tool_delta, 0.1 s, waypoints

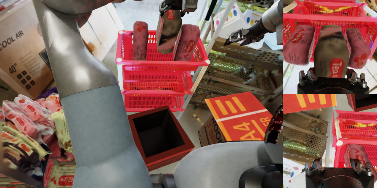R 415 435 584, -6 87 49, -99 -2 -10, 73. L 146 384 684, -3 83 56, -100 -2 -3, 72. Camera 1227, 5 81 58, 100 -6 0

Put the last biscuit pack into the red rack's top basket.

R515484515500499501494 L475501537500500500461
